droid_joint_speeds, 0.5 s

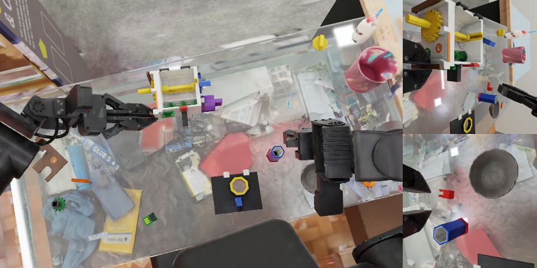R joints 31 -107 -16 -152 33 -2 67, 291 -233 69, 32 -4 -95, 14 99 0, 26. L joints -68 60 -86 -95 48 -3 -56, 412 85 63, -12 -86 -50, -99 14 0, 7. Camera 167 23 961, 20 -5 -98, -24 -97 0

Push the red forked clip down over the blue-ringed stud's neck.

[0.03, 0.07, 0.00, 0.00, -0.10, 0.13, 0.11, 0.74, 0.00, 0.00, 0.00, 0.00, 0.00, 0.00, 0.00, 1.00]
